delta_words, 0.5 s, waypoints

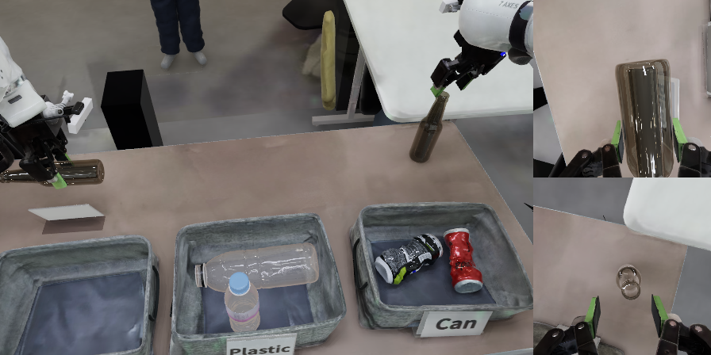R 383 524 711, -12 95 29, 93 0 38, 63. L -412 622 553, 19 98 -8, 8 -9 -99, 53. Camera 748, 0 75 66, 100 0 0

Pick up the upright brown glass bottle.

R right 4 down 45 away 14 open 1 L right 25 up 23 near 57 tipaway 4 close 40
